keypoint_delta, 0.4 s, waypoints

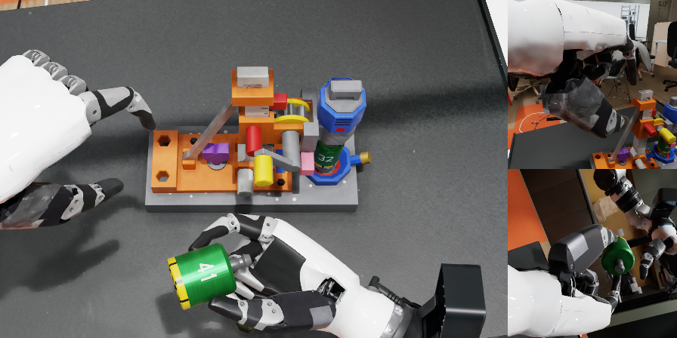R -35 552 144, -81 -54 -24, -35 11 93, 40, tips 11 76 185, 0 132 184, -11 82 116, -28 85 117, -46 87 119. L -93 495 220, 60 77 22, -48 57 -67, 46, tips 6 -71 186, -4 -135 182, -16 -83 118, -33 -83 117, -51 -87 118. Camera 769, 0 92 39, 100 0 0

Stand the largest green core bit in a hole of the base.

R501522486524452574548451495t500500500i500500500 L491515489557461454541451485t500501500i500499500
